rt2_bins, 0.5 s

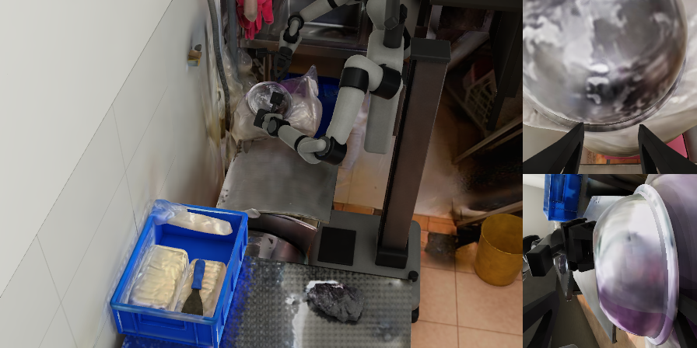R 439 -189 164, 15 89 -44, 20 -46 -86, 89. L 438 -40 83, 13 -82 -57, -97 3 -25, 44. Base. Camera 115 1875 1627, 13 -72 -69, -98 -18 0

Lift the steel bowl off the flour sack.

0 127 127 129 138 128 132 3 128 127 128 128 128 128 131 128 128 128
